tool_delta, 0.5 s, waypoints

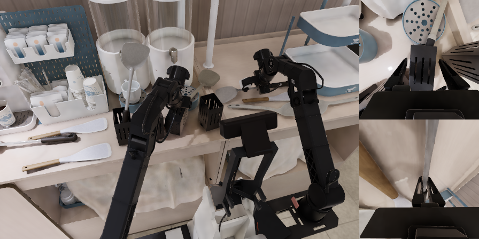R 369 751 878, 6 88 47, -18 -45 87, 11. L -3 685 695, 14 83 55, 97 0 -24, 75. Camera 769, 0 74 67, 100 0 0

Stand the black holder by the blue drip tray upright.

R500500500500500500489 L490500514501497500490
